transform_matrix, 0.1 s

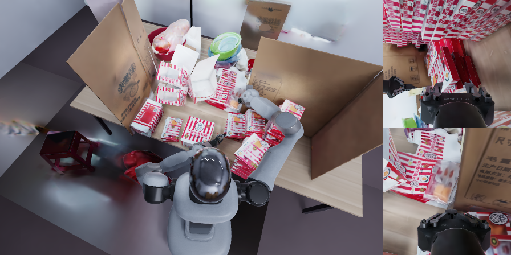R 726 -289 226, 47 -5 -88, -10 -100 0, 0. L 464 -152 163, 61 -65 -46, -31 33 -89, 56. Camera -184 43 1466, 48 3 -87, 4 -100 -1
right matrix: 0.878 -0.100 0.468 0.726 -0.088 -0.995 -0.047 -0.289 0.470 0.000 -0.883 0.226; gripper: 0.000
left matrix: -0.725 -0.315 0.612 0.464 -0.688 0.329 -0.647 -0.152 0.002 -0.890 -0.455 0.163; gripper: 0.056

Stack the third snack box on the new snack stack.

right matrix: 0.878 -0.099 0.468 0.726 -0.088 -0.995 -0.045 -0.289 0.470 -0.002 -0.882 0.226
left matrix: -0.725 -0.313 0.613 0.476 -0.689 0.329 -0.646 -0.166 0.001 -0.891 -0.454 0.155; gripper: 0.057
